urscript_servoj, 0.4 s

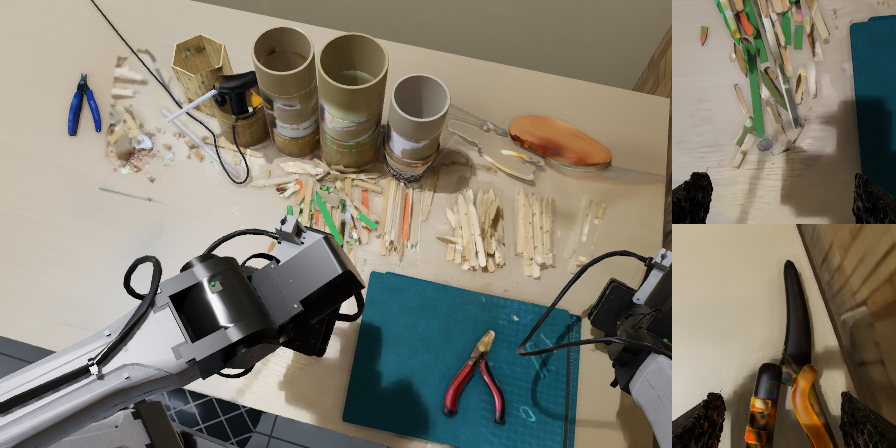R joints -12 100 48 0 4 -2, 403 -331 27, 58 -21 -78, -23 -97 9, 61. L joints -39 68 59 -64 -14 -37, 213 109 149, 36 1 -93, 0 -100 -1, 70. Camera 60 2 802, 38 13 -91, 33 -94 0
servoj([-0.2097, 1.7488, 0.8416, 0.0070, 0.0759, -0.0358]) # right
rq_move(89) # right
servoj([-0.6859, 1.1938, 1.0306, -1.1217, -0.2368, -0.6545]) # left
rq_move(66) # left

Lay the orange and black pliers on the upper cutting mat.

servoj([-0.2274, 1.7882, 0.8440, 0.0325, -0.0604, -0.0715]) # right
rq_move(91) # right
